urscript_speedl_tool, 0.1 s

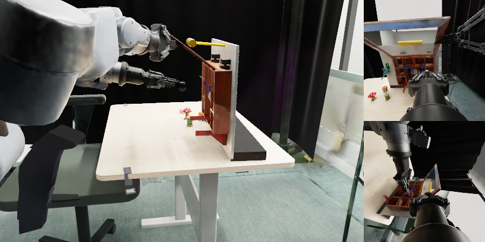R -16 65 922, 46 14 88, 6 -99 12, 0. L 1 184 959, 97 21 9, 9 2 -100, 18. Camera 406, 0 30 95, 100 0 0

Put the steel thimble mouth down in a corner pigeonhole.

speedl(in_tool([0.000, 0.000, 0.000, 0.00, 0.00, 0.00]), a=5) # right
rq_move(255) # right
speedl(in_tool([0.035, 0.017, 0.139, 0.04, 0.00, 0.02]), a=5) # left
rq_move(251) # left
